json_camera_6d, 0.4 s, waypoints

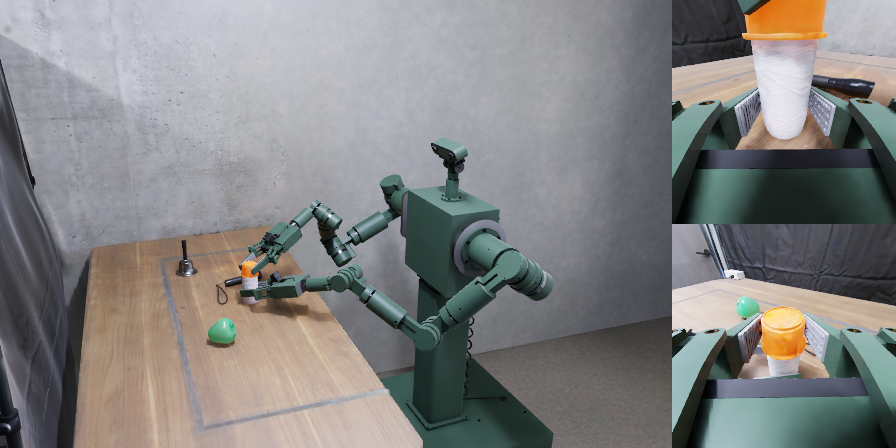R -280 141 1899, -60 58 -55, -77 -22 60, 48. L -283 214 1931, -86 11 50, 45 -31 84, 52. Base. Camera 906, 0 -94 -34
{"right": {"position": [-0.280, 0.141, 1.899], "rotation": [-0.226, -0.785, -0.577, -0.769, -0.220, 0.600], "gripper": 0.048}, "left": {"position": [-0.283, 0.214, 1.931], "rotation": [-0.246, -0.946, -0.212, 0.447, -0.305, 0.841], "gripper": 0.052}, "base": [0.000, 0.000, 0.000]}

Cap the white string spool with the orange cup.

{"right": {"position": [-0.281, 0.143, 1.901], "rotation": [-0.226, -0.785, -0.577, -0.769, -0.220, 0.600], "gripper": 0.041}, "left": {"position": [-0.283, 0.214, 1.931], "rotation": [-0.248, -0.945, -0.212, 0.447, -0.306, 0.841], "gripper": 0.042}, "base": [0.000, 0.000, 0.000]}
